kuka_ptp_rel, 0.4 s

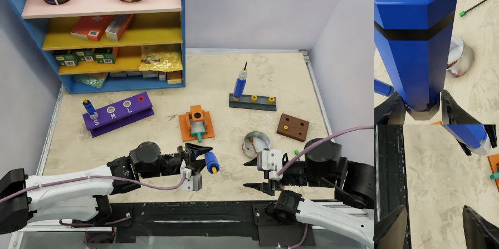R joints 59 28 58 -56 -18 -23, 54 -137 287, 17 89 -42, 97 -9 21, 47. L joints -69 59 30 23 12 43, 129 -44 237, 17 -98 -9, -75 -7 -66, 28. Camera -165 22 949, 49 0 -87, -1 -100 0

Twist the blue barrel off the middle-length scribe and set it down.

R: PTP_REL {A1 1.12, A2 -0.66, A3 -3.53, A4 5.65, A5 -0.96, A6 -7.60}
R: GRIP(47.3)
L: PTP_REL {A1 -0.55, A2 0.00, A3 -0.04, A4 -0.22, A5 -0.99, A6 0.18}
L: GRIP(0.0)
